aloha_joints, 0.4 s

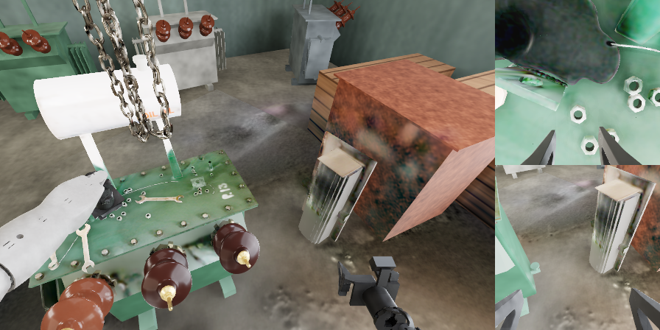R joints 32 -2 -2 125 -4 -26 1, 440 -235 140, 92 2 -39, 1 -100 -2, 89. L joints 43 50 -56 -58 123 25 -57, 677 550 43, 22 27 -94, 77 -64 -1, 35. Torso joints -275. Base. Camera 158 59 775, 72 -1 -69, 0 -100 1
[0.750, 0.868, -0.969, -1.015, 2.150, 0.442, -0.996, 0.39, 0.550, -0.043, -0.037, 2.182, -0.064, -0.462, 0.019, 0.99, -0.275, 0.000, 0.000, 0.000]

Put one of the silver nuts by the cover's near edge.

[0.752, 0.860, -0.973, -1.006, 2.146, 0.443, -0.988, 0.41, 0.550, -0.043, -0.037, 2.182, -0.064, -0.462, 0.019, 0.99, -0.275, 0.000, 0.000, 0.000]
